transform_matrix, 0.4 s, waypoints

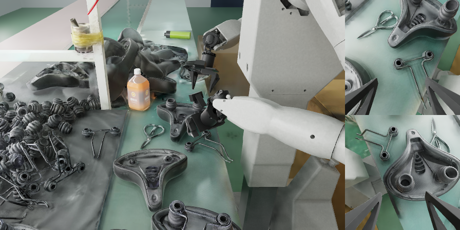R 253 -208 151, 20 46 -86, 91 -42 -1, 75. L 284 62 116, 28 -57 -77, -85 -51 7, 83. Camera 376 971 682, 0 -87 -49, -100 0 0
right matrix: 0.364 0.909 0.205 0.253 0.781 -0.418 0.464 -0.208 0.507 -0.009 -0.862 0.151; gripper: 0.075
left matrix: 0.438 -0.854 0.280 0.284 -0.638 -0.515 -0.573 0.062 0.634 0.073 -0.770 0.116; gripper: 0.083

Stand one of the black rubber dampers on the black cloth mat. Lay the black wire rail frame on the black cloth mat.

right matrix: 0.366 0.908 0.207 0.264 0.782 -0.420 0.461 -0.192 0.505 -0.007 -0.863 0.095; gripper: 0.077
left matrix: 0.427 -0.865 0.265 0.237 -0.651 -0.497 -0.573 0.015 0.628 0.072 -0.775 0.041
